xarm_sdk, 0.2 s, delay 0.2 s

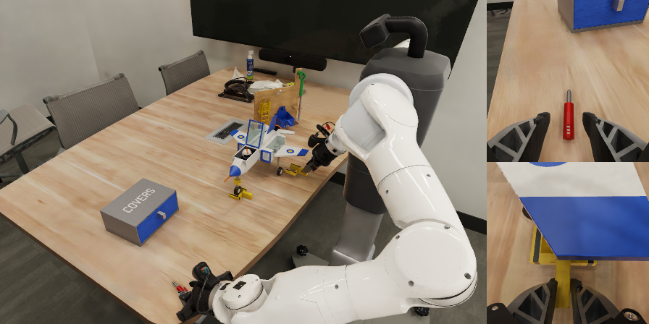R 229 -149 32, 56 5 -82, 1 -100 -6, 12. L 287 488 48, 80 -19 -58, -23 -97 0, 30. Camera -65 823 744, 42 -71 -56, -86 -51 0
right.set_servo_cartesian([229.1, -149.1, 32.3, -175.8, -34.3, -2.0])
right.set_gripper_position(121)
left.set_servo_cartesian([287.4, 488.1, 47.8, -180.0, -54.9, -13.5])
left.set_gripper_position(314)

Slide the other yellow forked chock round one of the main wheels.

right.set_servo_cartesian([233.6, -134.0, 27.4, -177.9, -34.0, 0.7])
right.set_gripper_position(0)
left.set_servo_cartesian([287.6, 488.0, 47.9, -180.0, -54.8, -13.4])
left.set_gripper_position(320)
